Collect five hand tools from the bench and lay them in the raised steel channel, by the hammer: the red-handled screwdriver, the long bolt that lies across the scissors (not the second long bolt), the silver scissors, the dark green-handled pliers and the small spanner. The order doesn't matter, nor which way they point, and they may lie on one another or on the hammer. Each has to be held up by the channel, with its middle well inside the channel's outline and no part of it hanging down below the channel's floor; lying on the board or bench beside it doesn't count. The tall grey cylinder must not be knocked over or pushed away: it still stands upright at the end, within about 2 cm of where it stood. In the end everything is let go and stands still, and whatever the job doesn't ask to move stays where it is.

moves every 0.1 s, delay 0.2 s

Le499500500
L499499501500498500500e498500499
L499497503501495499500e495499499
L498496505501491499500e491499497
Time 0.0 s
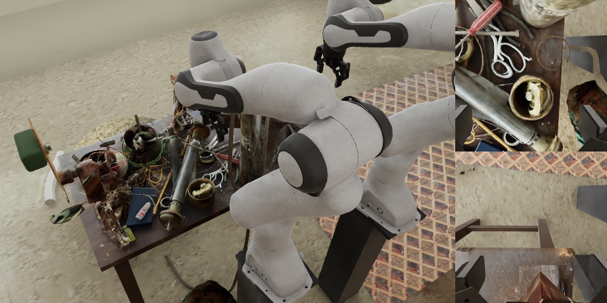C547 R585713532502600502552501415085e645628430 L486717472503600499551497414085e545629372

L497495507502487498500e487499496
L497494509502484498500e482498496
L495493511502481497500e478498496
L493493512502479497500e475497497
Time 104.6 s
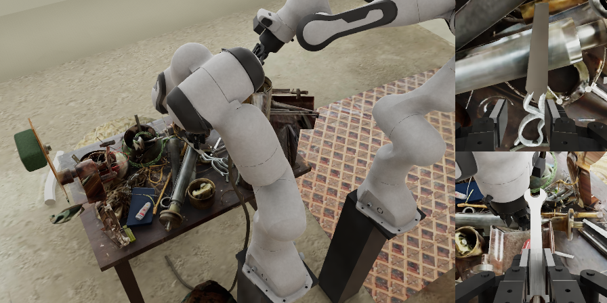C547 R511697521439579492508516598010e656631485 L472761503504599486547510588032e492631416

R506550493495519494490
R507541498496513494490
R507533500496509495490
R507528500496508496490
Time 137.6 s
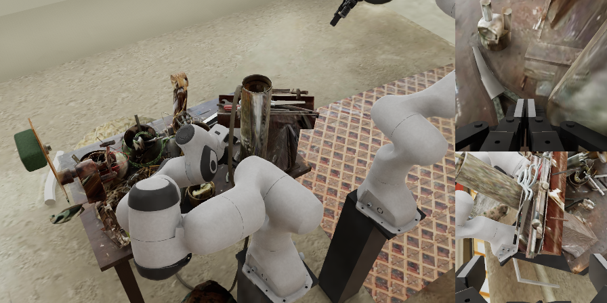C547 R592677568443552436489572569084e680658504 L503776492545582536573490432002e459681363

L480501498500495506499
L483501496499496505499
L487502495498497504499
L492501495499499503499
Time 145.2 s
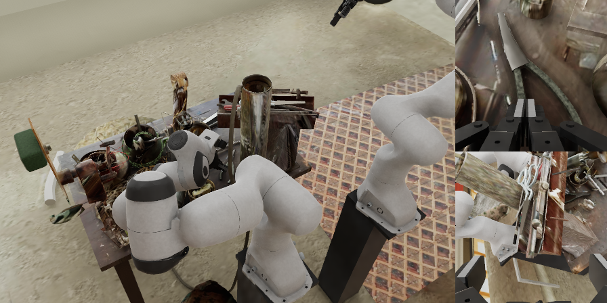C547 R592677568443552436489572569084e680658504 L492783493538584539577494437002e458681367

L483505495497502500499
L483505495496502500499
L483505495496502500499
L486505495496503500499
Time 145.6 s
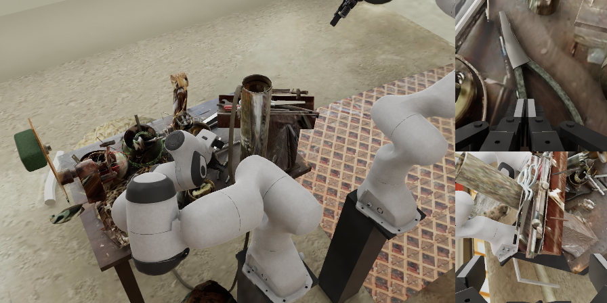C547 R592677568443552436489572569084e680658504 L489783493538584539578494437002e458681366

L488504495497503500499
L490503495497503499499
L491502494497502499499
L492501494497502499499
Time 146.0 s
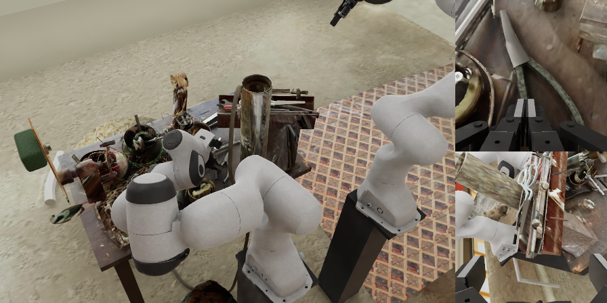C547 R592677568443552436489572569084e680658504 L488783494538584539578494437002e458681366

L492500495497502499499
L493496495497502499499
L494493495497503499499
L497487497498501500499
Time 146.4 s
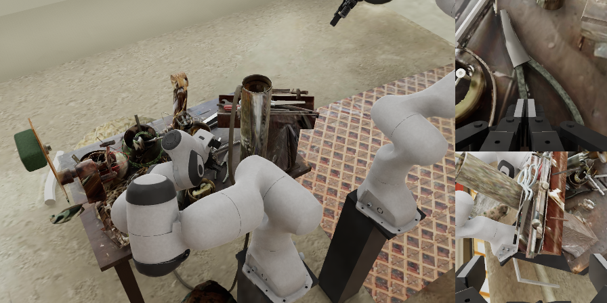C547 R592677568443552436489572569084e680658504 L487783493538584539578494438002e458681366

L501482499499499500499
L508481502501495501540
L514482503502492501540
L518485503503491502540
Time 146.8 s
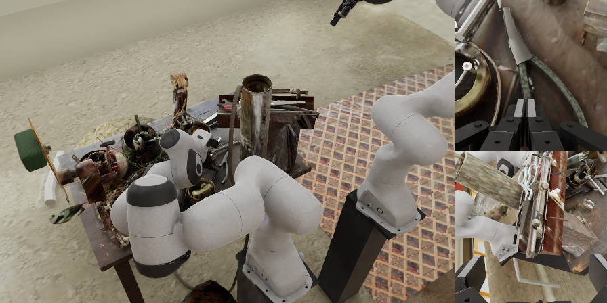C547 R592677568443552436489572569084e680658504 L485782493536585538579494439003e459681365

L516488500502493502538
L514492497501494502526
L512495497500494503513
L511496498500493503500
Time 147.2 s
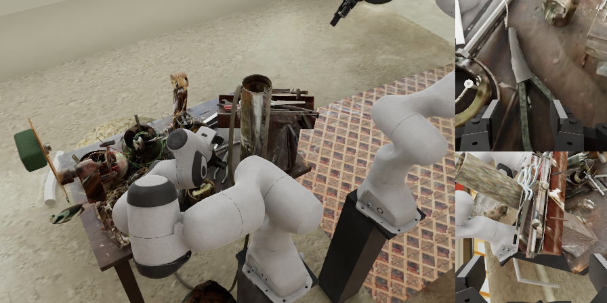C547 R592677568443552436489572569084e680658504 L489779495533583544583496445046e459680365

L513496499500493503500
L511496499500496502500
L508495498
L504495497
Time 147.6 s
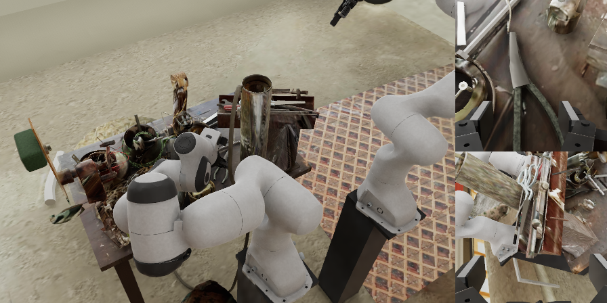C547 R592677568443552436489572569084e680658504 L491779496528582549588498453054e459679365

L502495497
L502495496
L502495497
L502496496498501502500
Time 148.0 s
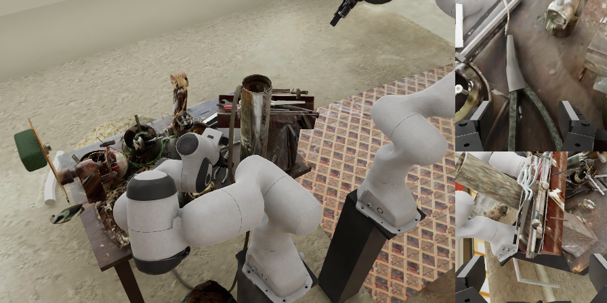C547 R592677568443552436489572569084e680658504 L492779496528582550588498453054e458679366

L501498496497501503500
L499499497497500502500
L498499498
L498499500
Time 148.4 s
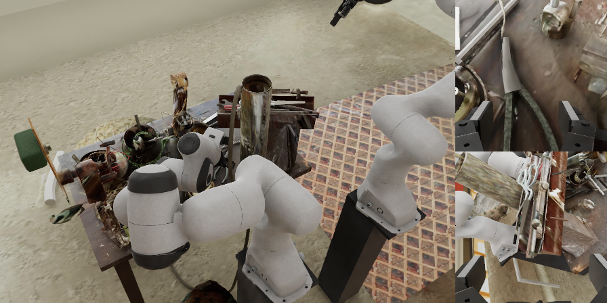C547 R592677568443552436489572569084e680658504 L493779495528582549588499452054e459676368

hold
hold
hold
hold
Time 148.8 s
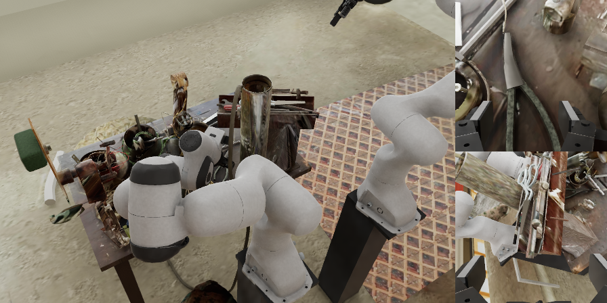C547 R592677568443552436489572569084e680658504 L492778495526584548588500452054e459672370

L502500506506496497500
L504500511511491495500
L503505509510492495500
L502511508507495495500
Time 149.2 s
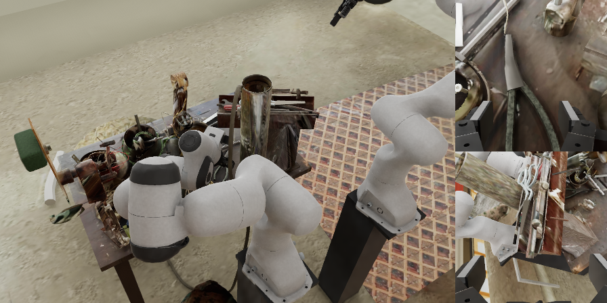C547 R592677568443552436489572569084e680658504 L492778495526583549589499455054e459673369

L500513508506497497500
L498512510505498498500
L498510510505499498500
L498510510504499499500
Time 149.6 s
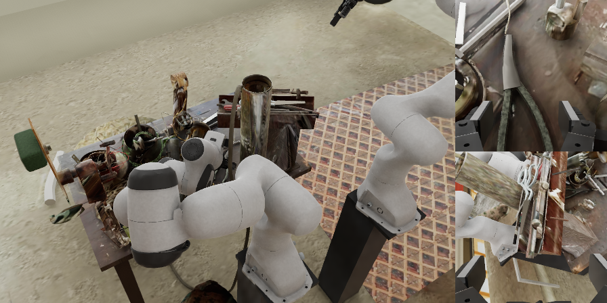C547 R592677568443552436489572569084e680658504 L493779494526580554591498459054e459676368

L498510509504500500500
L499510509504500500500
L499511509503500500500
L499511509503500499500
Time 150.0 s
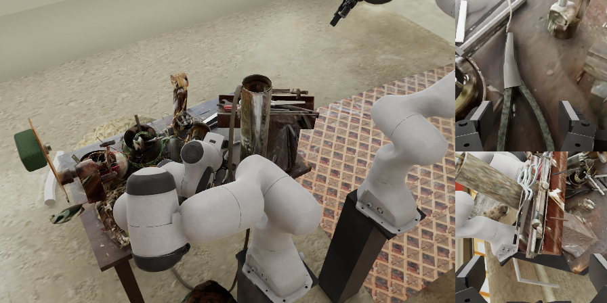C547 R592677568443552436489572569084e680658504 L493781495526580555592498460054e458678367

L499512510503500499500
L499512510503500500500
L500510510503500500500
L500509509503500500500
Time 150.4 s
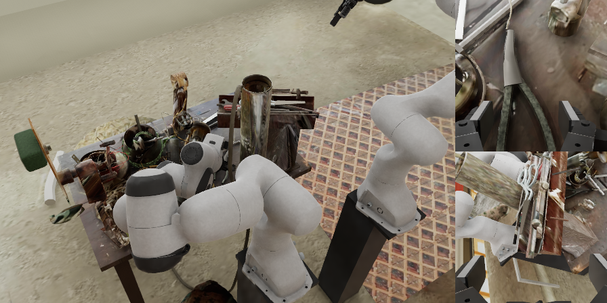C547 R592677568443552436489572569084e680658504 L493782494526580555592498460054e458679367

L500508509503500500500
L500509509503499500500
L499508509503499500500
L501507509
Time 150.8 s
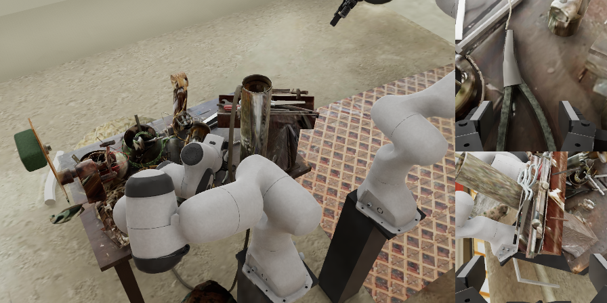C547 R592677568443552436489572569084e680658504 L493782495526579555591498460054e457680367

L503504509503500498500
L505501507502500498500
L505499505
L503498502
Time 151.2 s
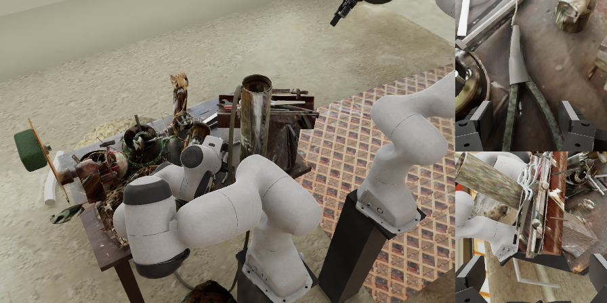C547 R592677568443552436489572569084e680658504 L492785496525579556592499461054e457685367

L500498499
L498498497
L498499497
L498499497
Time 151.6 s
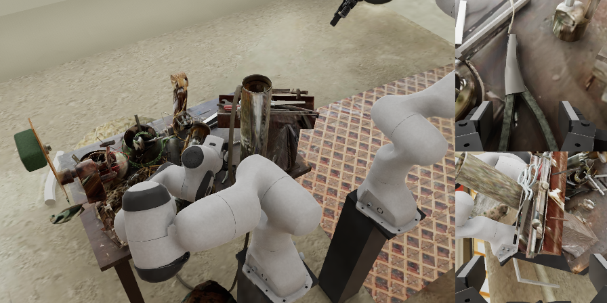C547 R592677568443552436489572569084e680658504 L494785498526577557592498461054e456688366

L498499497
L498499497
L498499497
L498499497
L498499497
L498499497500501501460
L498499497500501501460
L499499498500500500460
L500499499500500500463
L501499499500500499463
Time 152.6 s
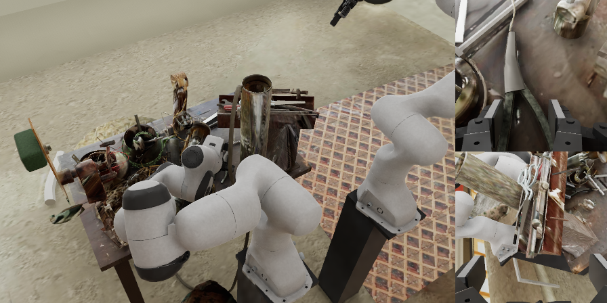C547 R592677568443552436489572569084e680658504 L493785497526578557592499460037e456687366

L502499499500500499463
L502499499
L502499499
L502499500
L503499500
L503499500
L503499500
L503499500
hold
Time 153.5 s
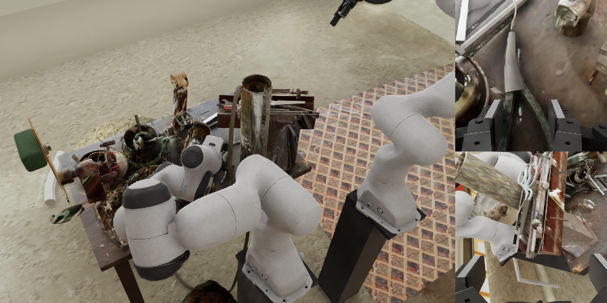C547 R592677568443552436489572569084e680658504 L492785497525578557592499460037e456687366

hold
hold
hold
hold
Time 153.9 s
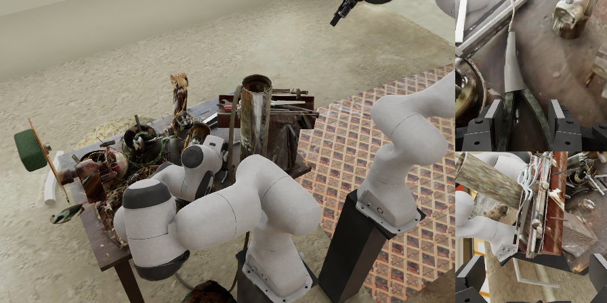C547 R592677568443552436489572569084e680658504 L493784497526578557592499460037e456686367

L499491499
L499481498500501499490
L497470498499504499490
L494463497499505500490
L487453497498507504490
L482446498497508507490
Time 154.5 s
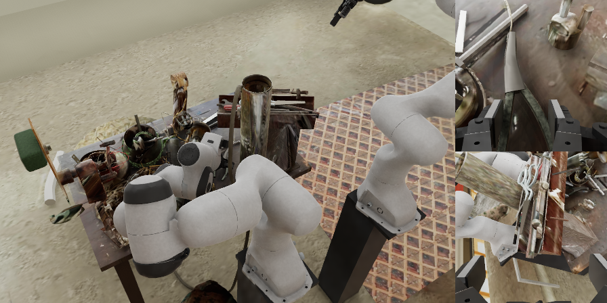C547 R592677568443552436489572569084e680658504 L493778498532576557590494457037e458680366

L470438499497508513490
L460433499496509517490
L450432501496511520490
L443432503495513521490
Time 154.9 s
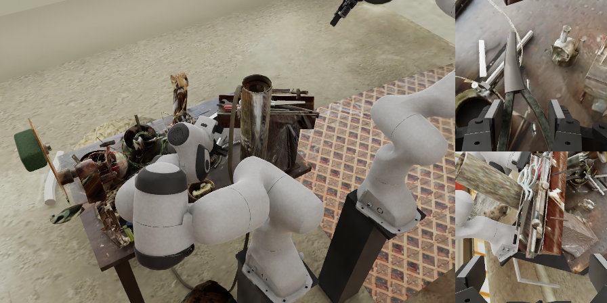C547 R592677568443552436489572569084e680658504 L487763499530579553587500451037e464670363

L441431507494520517490
L441428511494526513490
L449430515495532505490
L458433518497535498490
